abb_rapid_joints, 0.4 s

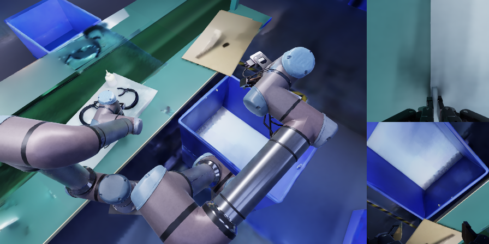R joints 45 -126 110 -95 -70 -41, 381 -311 426, 48 2 -88, -1 100 1, 88. L joints 82 -87 140 -142 -89 23, 372 332 27, 0 0 -100, 52 86 0, 9. Camera -152 -41 1056, 49 2 -87, 3 -100 -1
T_ROB_R: MoveAbsJ [45.0,-125.5,110.4,-95.0,-69.6,-41.4], vmax, fine, tool0;
T_ROB_R: g_MoveTo 87.6;
T_ROB_L: MoveAbsJ [81.7,-87.4,139.7,-141.7,-89.3,23.5], vmax, fine, tool0;
T_ROB_L: g_MoveTo 8.7;

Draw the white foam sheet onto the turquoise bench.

T_ROB_L: MoveAbsJ [79.3,-90.2,141.9,-141.1,-89.4,22.7], vmax, fine, tool0;
T_ROB_L: g_MoveTo 0.1;
